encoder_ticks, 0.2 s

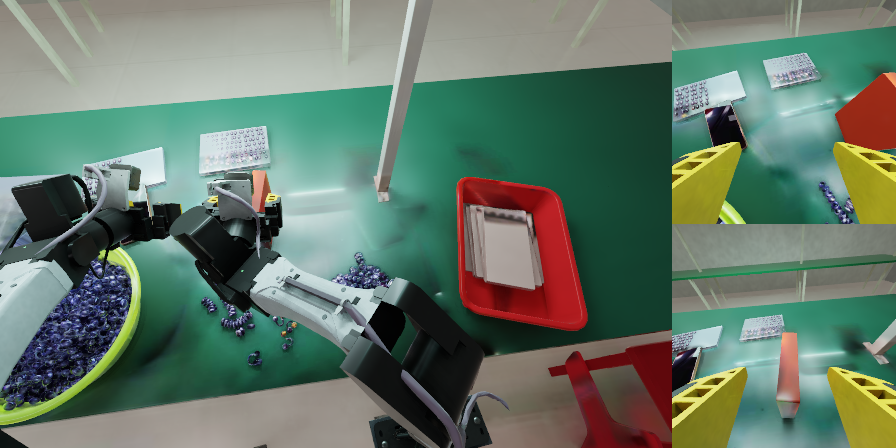R joints 44 108 75 5 49 24, 449 26 210, 94 -14 -31, -16 -99 -4, 79. L joints 6 100 73 -14 20 13, 490 221 186, 75 -27 -60, -31 -95 3, 94. Camera 68 -68 705, 50 -11 -86, -21 -98 0
2546,3272,2897,2109,2604,2316,79,2111,3181,2882,1891,2281,2200,94

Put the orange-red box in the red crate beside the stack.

2552,3342,2860,2193,2637,2335,80,2111,3181,2882,1891,2281,2200,94
